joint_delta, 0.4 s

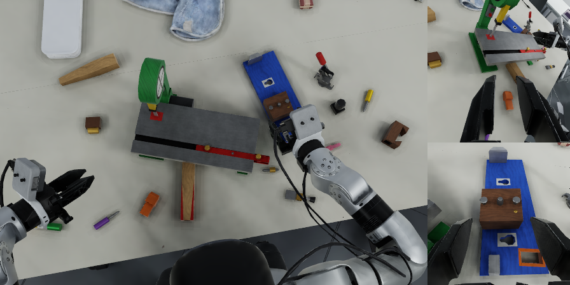R joints -13 -60 14 -18 67 25 -18, 331 -203 41, 85 15 -50, 17 -98 -1, 62. L joints -13 74 26 -6 -64 60 -59, 266 202 160, 46 -78 -41, -66 -62 43, 21. Camera 81 8 926, 25 -5 -97, -21 -98 0

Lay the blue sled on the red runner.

R462519524539488502508501 L500500500500500500500501
